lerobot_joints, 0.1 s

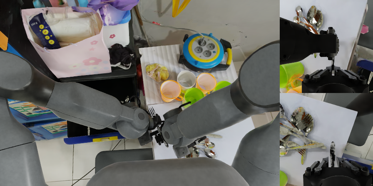R joints 77 82 -131 140 -9 -1 -19, 251 -124 63, 11 3 -99, -34 94 0, 24. L joints 136 78 -85 -120 -14 28 29, 303 -106 68, 14 -38 -92, -28 87 -40, 8. Camera 102 -17 976, 36 -2 -93, -6 -100 0
{"right_j1.pos": 77.4, "right_j2.pos": 82.1, "right_j3.pos": -130.8, "right_j4.pos": 139.6, "right_j5.pos": -9.3, "right_j6.pos": -0.5, "right_j7.pos": -19.5, "right_grip.pos": 27, "left_j1.pos": 135.6, "left_j2.pos": 78.2, "left_j3.pos": -84.6, "left_j4.pos": -119.9, "left_j5.pos": -13.7, "left_j6.pos": 27.6, "left_j7.pos": 28.8, "left_grip.pos": 9}

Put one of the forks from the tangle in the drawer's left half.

{"right_j1.pos": 78.6, "right_j2.pos": 81.9, "right_j3.pos": -130.6, "right_j4.pos": 139.9, "right_j5.pos": -8.9, "right_j6.pos": 0.5, "right_j7.pos": -19.4, "right_grip.pos": 27, "left_j1.pos": 135.6, "left_j2.pos": 78.2, "left_j3.pos": -84.6, "left_j4.pos": -119.9, "left_j5.pos": -13.7, "left_j6.pos": 27.6, "left_j7.pos": 28.8, "left_grip.pos": 0}
